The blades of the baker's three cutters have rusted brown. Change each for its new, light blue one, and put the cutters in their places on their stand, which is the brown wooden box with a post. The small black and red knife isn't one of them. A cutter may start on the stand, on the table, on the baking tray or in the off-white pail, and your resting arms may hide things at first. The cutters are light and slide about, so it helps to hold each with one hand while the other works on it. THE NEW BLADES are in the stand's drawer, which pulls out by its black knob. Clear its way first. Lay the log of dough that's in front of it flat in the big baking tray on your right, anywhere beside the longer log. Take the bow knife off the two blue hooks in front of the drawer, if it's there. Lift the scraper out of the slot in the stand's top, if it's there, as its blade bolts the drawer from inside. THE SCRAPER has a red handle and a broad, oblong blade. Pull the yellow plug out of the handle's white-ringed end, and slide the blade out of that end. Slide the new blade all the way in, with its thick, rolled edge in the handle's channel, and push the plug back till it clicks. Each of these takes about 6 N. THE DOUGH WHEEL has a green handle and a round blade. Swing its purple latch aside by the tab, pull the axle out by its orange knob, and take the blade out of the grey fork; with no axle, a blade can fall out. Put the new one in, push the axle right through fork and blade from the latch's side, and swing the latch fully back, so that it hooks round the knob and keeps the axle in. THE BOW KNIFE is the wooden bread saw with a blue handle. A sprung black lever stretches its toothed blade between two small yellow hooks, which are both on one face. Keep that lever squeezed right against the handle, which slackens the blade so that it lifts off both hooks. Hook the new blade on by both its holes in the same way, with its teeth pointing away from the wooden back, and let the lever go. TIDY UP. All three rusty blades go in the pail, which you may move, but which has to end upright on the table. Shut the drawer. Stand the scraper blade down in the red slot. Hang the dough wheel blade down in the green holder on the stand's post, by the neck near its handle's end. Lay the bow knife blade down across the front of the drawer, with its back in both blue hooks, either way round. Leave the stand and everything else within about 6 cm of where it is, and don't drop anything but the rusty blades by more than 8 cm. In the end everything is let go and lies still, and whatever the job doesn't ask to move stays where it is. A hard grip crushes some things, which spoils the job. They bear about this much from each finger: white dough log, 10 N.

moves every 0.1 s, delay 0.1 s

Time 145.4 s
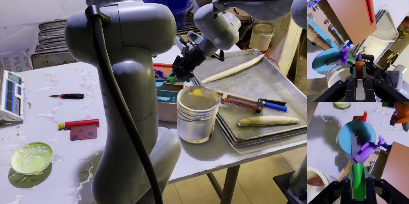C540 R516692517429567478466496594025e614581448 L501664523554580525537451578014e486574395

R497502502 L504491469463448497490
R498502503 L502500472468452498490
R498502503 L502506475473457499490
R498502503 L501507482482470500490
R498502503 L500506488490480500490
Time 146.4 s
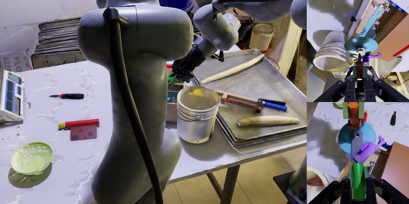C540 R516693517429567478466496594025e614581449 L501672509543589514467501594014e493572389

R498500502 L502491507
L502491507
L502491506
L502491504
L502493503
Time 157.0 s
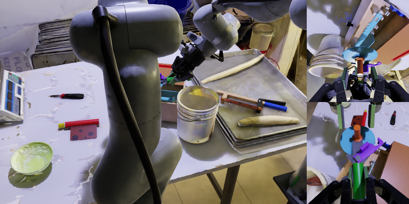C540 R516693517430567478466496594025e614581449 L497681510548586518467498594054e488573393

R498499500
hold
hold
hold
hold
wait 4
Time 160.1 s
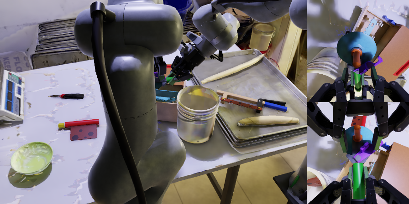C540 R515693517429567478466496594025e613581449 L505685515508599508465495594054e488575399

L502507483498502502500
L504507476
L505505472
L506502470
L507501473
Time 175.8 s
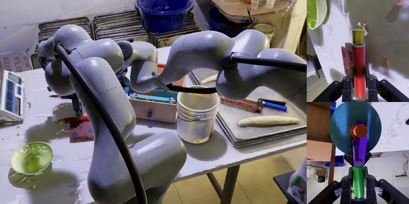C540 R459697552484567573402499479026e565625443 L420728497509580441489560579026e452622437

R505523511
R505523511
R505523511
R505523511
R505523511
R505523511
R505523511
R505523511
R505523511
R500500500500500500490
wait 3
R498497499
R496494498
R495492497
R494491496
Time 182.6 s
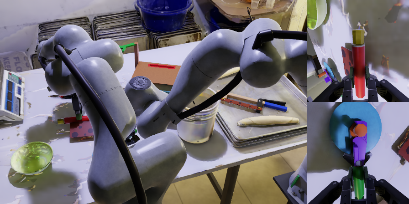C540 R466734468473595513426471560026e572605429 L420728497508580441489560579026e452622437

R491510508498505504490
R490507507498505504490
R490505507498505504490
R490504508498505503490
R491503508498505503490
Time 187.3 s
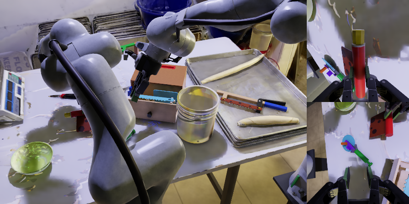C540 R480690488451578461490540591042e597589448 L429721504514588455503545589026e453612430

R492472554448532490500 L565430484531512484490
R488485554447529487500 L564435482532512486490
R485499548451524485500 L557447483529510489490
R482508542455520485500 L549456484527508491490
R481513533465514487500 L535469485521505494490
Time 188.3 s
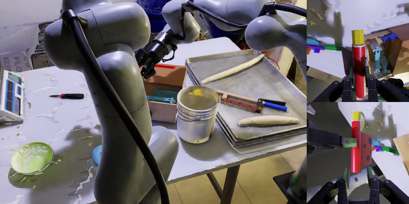C540 R479681507439534428534593515042e595612474 L460688504534594499534489594026e472578400

R494500511499504496500 L499499498504495499490
R495502511500504496500 L499498498504495499490
R495503510500503497500 L499498497503496500490
R496505508501502498500 L499497496
R497506506 L501497497
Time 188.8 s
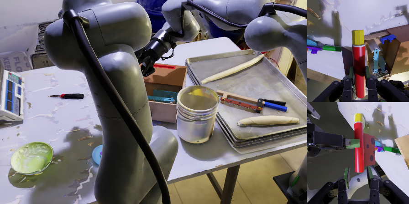C540 R478679509438534429536592513042e595613474 L460689503535594503530485594026e473577398

R498506504 L501497499
R499505502
R500502500
L500502502
L500502502
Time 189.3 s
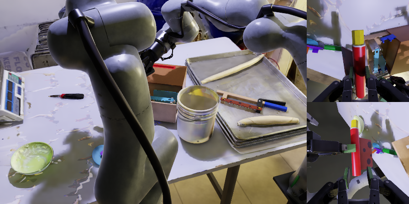C540 R477681510438535430537592513042e594615475 L460688503534594504529485594026e475576397

R501500498 L500502502
R501501498 L500502502
R502501498 L500502502
R502501499 L500502502
R502501500 L500502502
R502500500 L500502502
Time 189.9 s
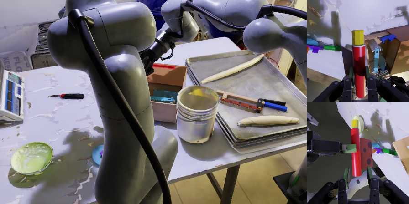C540 R477681510438535430537592513042e594615474 L460688502534594504529485594026e475576397

L500501503
L500500503
L500499502
L500498502
L500498502
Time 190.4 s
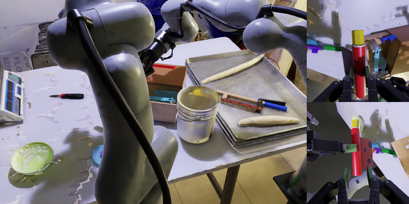C540 R477681510438536430537592514042e594615474 L460689503534594504529485594026e475576397

L500498502
hold
hold
hold
hold
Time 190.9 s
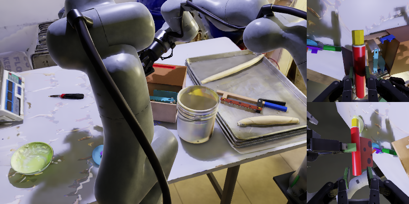C540 R477681510438536430538592514042e594614474 L460688503534594504530485594026e474576398

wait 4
R497502493496501501500
R492503487493501503500
R488504482491501504500
R483503480491502505500
R480503481492502505500
R477504482494503505500
R477504485495503505500
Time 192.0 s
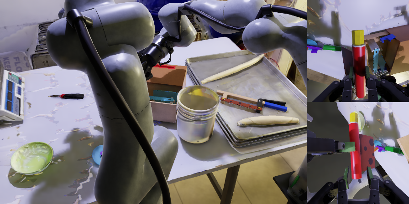C540 R475683503439532428538592509042e593614473 L460688503535594504530485594026e474576398

R477504486496503505500
R482502492496503505500
R486500497497503505500
R490498501497503505500
R492497503497503505500
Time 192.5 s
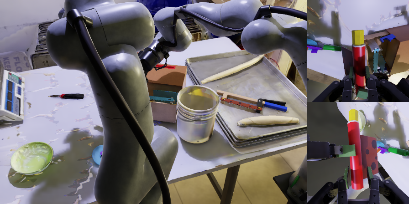C540 R471685498439532428538592509042e591614472 L460688503535594504530485594026e474576398

R492497503496503505500
R492497503496503505500
R494499503497502504500
R496500502498501504500
R498500502499500503460
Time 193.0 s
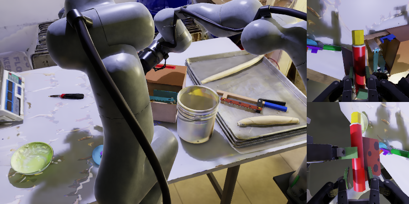C540 R469684499436529428536593505042e591615472 L460688503535594504530485594026e474576398

R499499502500500502460
R499499502500500501460
R499499501501500500473
R499499501501500500473
R499499501501500500473
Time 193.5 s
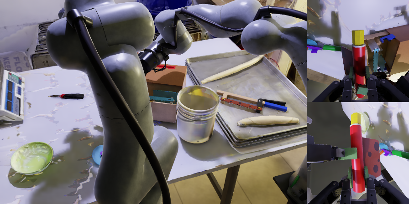C540 R469684499436527428534594505027e592616473 L460688503535594504529485594026e474576398

R499499501
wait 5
L500501498
L500501498
L500501498
L500501498
L500501498
L501501498
L501501498
L501501499
L501501499
L501501499
L501501499
L501501499499500500516
L501501499499500500516
L501501499499500500516
L500501500500501500508
R502501497 L498500502
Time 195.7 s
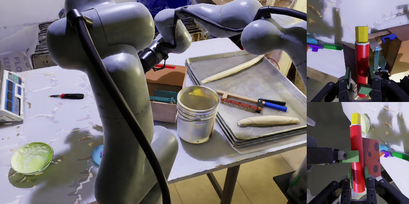C540 R468684500435528429534594506027e591616473 L461688502535594503529486595042e474576398

R503503496 L497500503
R503503497 L497500503
R503503497 L497500503
R504503497 L497500503
R504502498 L497500503
R503501498 L497500503
R503500498 L498500503
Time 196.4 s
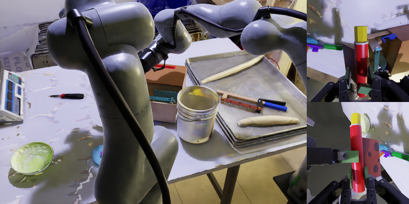C540 R468684499435528429534594506027e591616473 L461688503535594503529486595042e474576398

R502499499 L499500502
hold
hold
hold
hold
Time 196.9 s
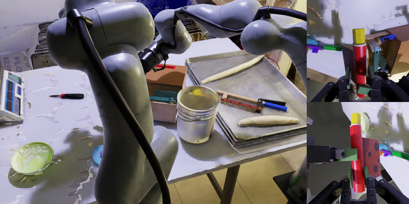C540 R469684499436528428534594506027e591616473 L460688503534594503530486594042e474576398

L496489500
L492478500
L487465498
L486456496
L488453493500502500500
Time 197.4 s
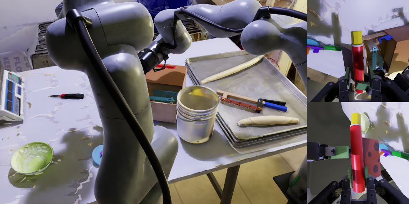C540 R469684499436528428534594505027e591616473 L457682505535594504530485594042e475576397

L491452492501503501500
R514498504505498504490 L503458492506513502500
R528497508511497509490 L514462493510523502500
R553495516522494516490 L530468495516536503500
R575492520529492522490 L543470497521545503500
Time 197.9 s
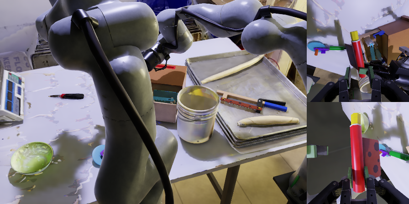C540 R473685502436529429528595514027e595613473 L454668505533594506550478584042e479575394

R591489521534491524490 L553472498524551504500
R598486520536490525490 L558474495525553506500
R600487517537489525490 L558476494525554508500
R598488514537488524490 L557478494526554509500
R595489512537487524490 L556480495527553510500
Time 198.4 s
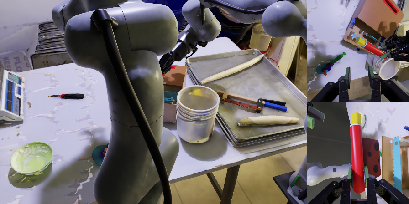C540 R508683514434539436494582556027e609599471 L472659508533594511592466520042e488572389

R592490512537486523490 L555481495527553510500
R582491511535486521490 L555484496526553511500
R573492510532487519490 L554486496526553512500
R554493505525489515490 L555489498526553512500
R539494502520491512490 L555491498526552513500
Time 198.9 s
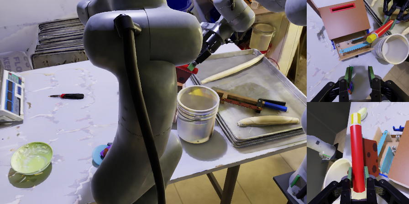C540 R539680522433548443466548581027e622588465 L492653510530593519581486443042e498571382

R520496498513493508490 L554496499525552514500
R508497495508496505490 L553499500525551514500
R502498494505497503490 L548502500522546513500
R500498494504498502490 L543504500519541512500
R500498495503498502490 L533505498515531509500
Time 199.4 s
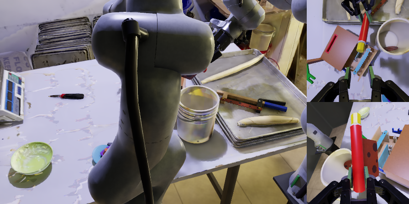C540 R544680523433549444460539583027e624586463 L509652514528592527531517407042e501571378

R500497495503499501490 L525505497511523507500
R500497496 L515504496507513504500
R500498497 L508502495504506501500
R499499498 L505502494
L504501494
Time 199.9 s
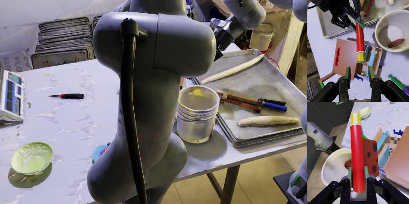C540 R545679522433549444458537583027e625585462 L516653515528591530505529405042e502571378

R499502502 L504501494
R499503503 L504501494
R499503503 L504501494
R499502502 L503500494
R499501502 L501498495
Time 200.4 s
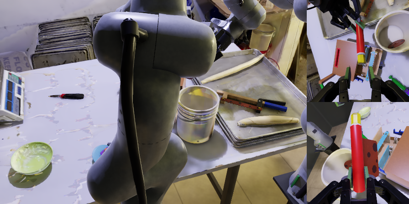C540 R545679522433550445459536583027e625585461 L517654514529591530505530405042e502571377

L499497496
L499497498
hold
hold
hold
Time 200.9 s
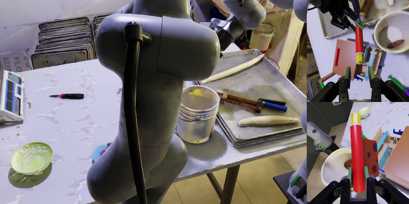C540 R545679522433550445459536584027e625585461 L516653513528591531505531405042e503571376

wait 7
L503510504
L506520506500501499500
L508527509
L509530511
L509528512
L508524512
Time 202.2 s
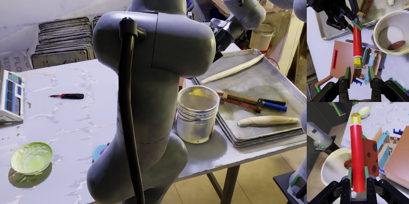C540 R545679522433550445459536583027e625585461 L518660514530591530505530405042e501571379

L505515510
L503508508
L501502506
L500499505
L500499504
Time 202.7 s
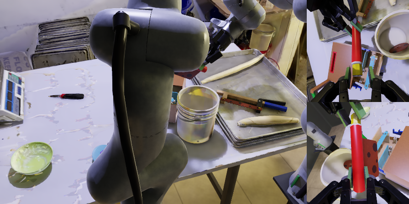C540 R544679522433550445459536584027e625585461 L520665516531590530505529405042e499571383

L500499504
L500499503
L499500502
L497500501500500501460
L497501501500500501460
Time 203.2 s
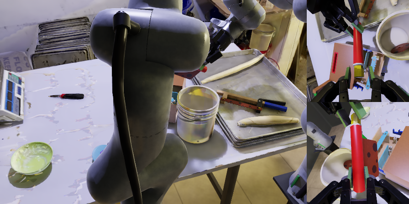C540 R544679522433550445459536584027e625585461 L521665516530590531504531405040e499571383

L497501501500500500460
L497501501500499500476
L497501501500499500478
L497501501500499500478
L497501501500499500478
L497501501
L498501501
L498500501
L498500501
hold
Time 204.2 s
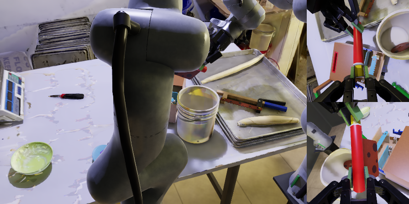C540 R544679522433550445459536584027e625585461 L520665517530590531505531405022e499571383

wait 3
L495498500
L492496499
L490495498
R502500499 L488493497
R502501499 L484490496
R503501499 L481488495
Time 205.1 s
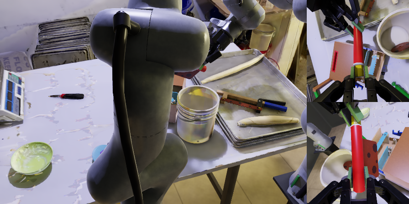C540 R543679522432549445459536584027e624585461 L519665517530590531505531405022e499571383

R504502499 L475484493
R505502499 L470479492
R506503499 L467477491
R505502498 L471476489
R503502498 L488480488500504500490
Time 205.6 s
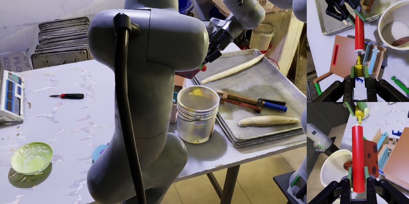C540 R544679522432549445459537584027e624585461 L508662517528590533508532405022e499571382

R502503498 L503484488500505499490
R501503498 L512488489500505499490
R500502498 L514490489500505499490
L514490489499505499490
L514490489499505499490
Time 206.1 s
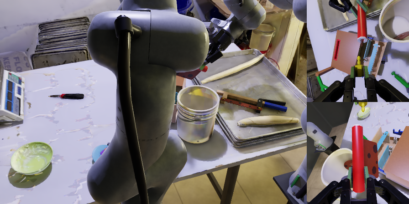C540 R545679522433549445459537583027e625585461 L505661516528590533508532405022e499571380

L512490491500504499490
L510492494
L507496496
L503500498
L500503499
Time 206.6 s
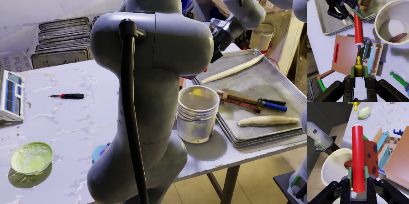C540 R544679522433549444458537583027e625585461 L509657514529590531504532405022e501571378

L498505500
L498504500
L499503501
L501501501
L501501502
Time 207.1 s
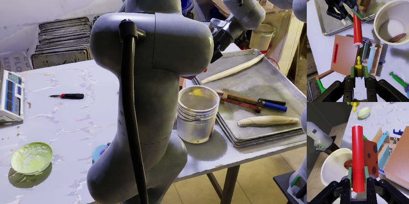C540 R544679522433550445458536583027e625585461 L508658513530590531504531405022e501571378

L501500502
L500500502
L499500502
L499500502
L500496514
L501492525
L504510548499496494490
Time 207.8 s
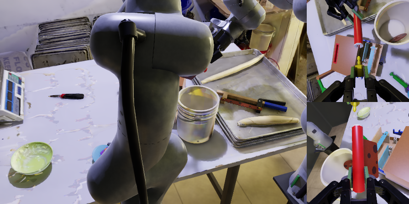C540 R544679522433550445458536583027e625585461 L508657514530590532504532405022e500571379

L505529569498493490490
L506552581495488482490
L507568586492485475490
L507575585490483470490
L508575582490481466490
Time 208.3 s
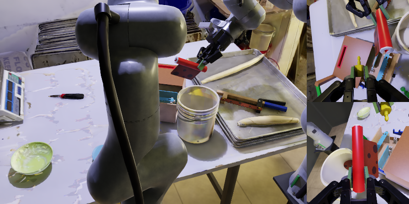C540 R544679522433550445458536583027e625585461 L509673536542584534523526406022e486578402

L508569572490481466490
L508563562490482468490
L507544546493487476490
L506528534495491482490
L504512524498494489490
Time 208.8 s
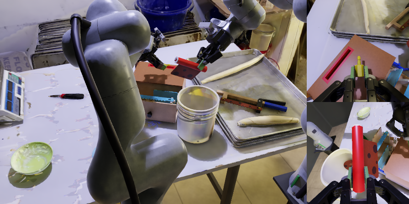C540 R544679522433550445458536583027e625585461 L511699552561571534545504411022e471595426

L503504516500496493490
L502499512501498496490
L502498509501498497490
L502498509501499497490
L501500509501499497490
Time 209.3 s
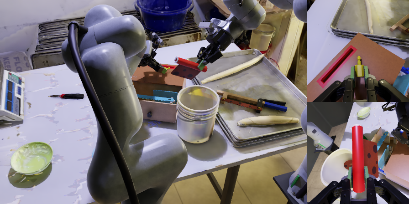C540 R544679522433550445458536583027e625585461 L511705555564569534548499412022e468601431

L501501509501499497490
L501502509502499497490
L501502509502499498490
L501504509
L501504509
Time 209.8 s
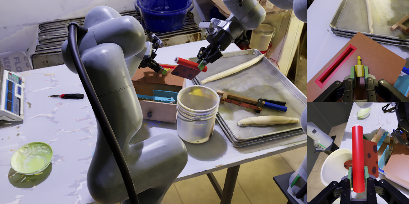C540 R544679522433550445458536583027e625585461 L511706555564569534548499412022e468602432

L501504508
L501504508
L501504508
L501504508
L501504508
L501504508501500498520
L500504507501500498520
L500504506501500498520
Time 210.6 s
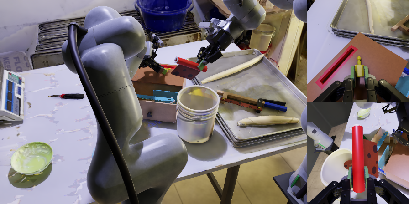C540 R544679522433550445459536583027e625585461 L512707556564568535548499413026e468602432

L500502506501500498511
L500497506
L500496503
L499497501
L499497499
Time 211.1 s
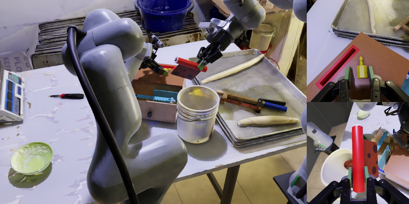C540 R544679522433550445459536583027e625585461 L512708557565567536549499413042e467605434

L499497498
L499497498
L499497498
L500498498
L500498498
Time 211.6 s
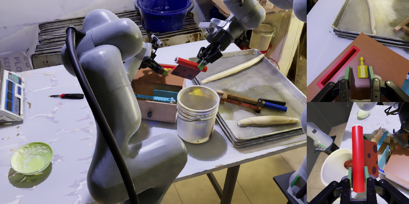C540 R544679522433550445459536583027e625585461 L512708558565566536549499413042e466605433

L500499498
L500499497
L499499497
L499499497
L499499497
L499499497
L500499497
L500499498
L500499498
L500500498
L500500498
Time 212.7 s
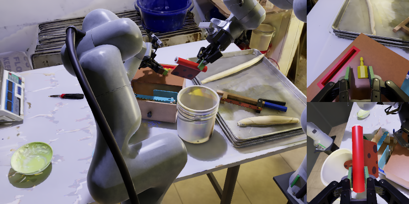C540 R544679522433550445459536583027e625585461 L512707558565566536548500412042e466605433

L499501498
L499501498
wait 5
L492490496
L483480491
L472467485
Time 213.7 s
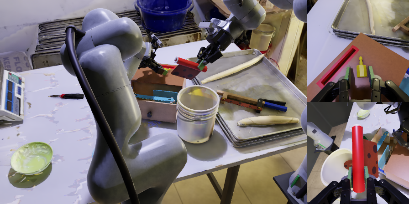C540 R544679522433550445459536583027e625585461 L511707557565567536548500412042e466603432

L465457480
L467454475501500501484
L473455472501501501484
L492455461506507503486
L509455451510513505500
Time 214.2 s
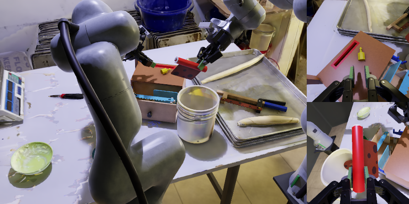C540 R544679522433550445459536583027e625585461 L498691548565568534546501411026e467592420

L526455440515519507500
L536454432518522508500
L541461435519521508500
L542469441518520508500
L536479457515515507500
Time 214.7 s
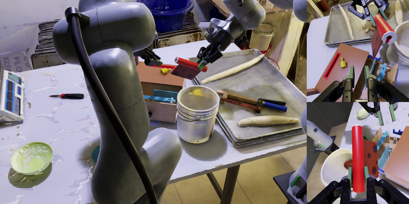C540 R544679522433550445459536583027e625585461 L508677528568568528522518404026e476579405

L530486472513512505500
L519490488510507502500
L511491500508503499500
L506491507506501497500
L505490510505501496500
